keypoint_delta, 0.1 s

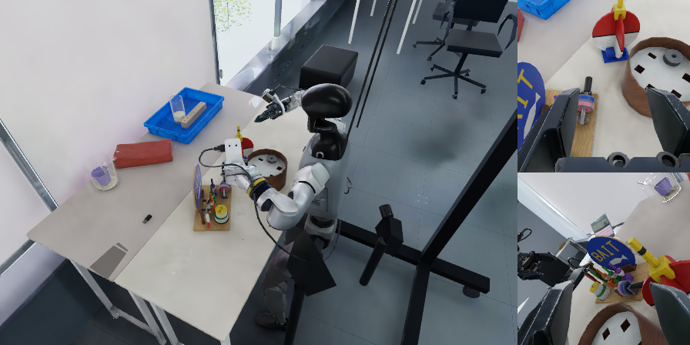R 9 761 1075, -80 4 -60, -38 74 55, 56. L -73 731 791, -9 51 85, 99 -2 12, 49. Camera 966, 1 70 71, 100 -1 0

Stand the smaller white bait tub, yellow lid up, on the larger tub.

done
